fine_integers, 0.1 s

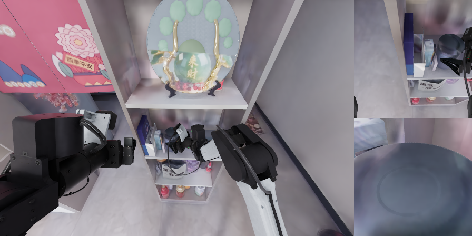R 489 70 77, 48 82 -33, 86 -50 1, 85. L 269 203 332, 81 0 -58, 0 -100 0, 97. Camera 53 5 630, 74 6 -67, 6 -100 -3
48935,6961,7679,-18830,-10907,-13484,8526,26894,20314,33161,27919,-19,14400,9688

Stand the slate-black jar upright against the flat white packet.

48710,7143,6911,-18951,-10917,-13341,9819,26899,20308,33159,27915,-39,14397,9784
